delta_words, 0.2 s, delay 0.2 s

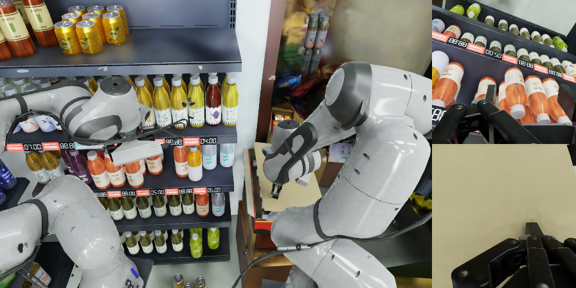R 232 902 687, 2 100 -5, -37 -4 -93, 0. L -267 682 666, -10 97 24, -92 0 -38, 74. Camera 1022, 0 68 74, 100 0 0

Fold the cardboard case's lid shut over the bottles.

R left 2 down 31 away 3 cw 1 tipright 2 L right 0 open 1
